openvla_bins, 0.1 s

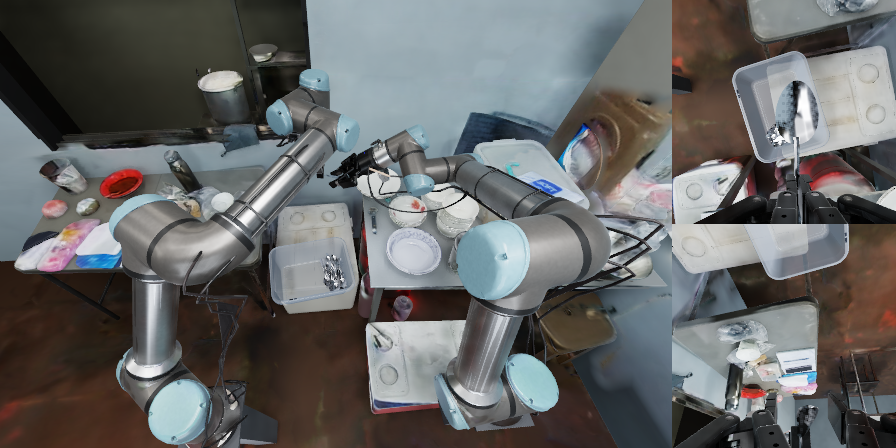R -8 -151 962, -80 31 51, -10 78 -62, 45. L -52 -167 952, 1 63 78, 10 -78 62, 5. Camera 971, -1 -62 -78

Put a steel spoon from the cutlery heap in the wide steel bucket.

128 128 128 128 128 128 15 128 128 128 128 128 128 0
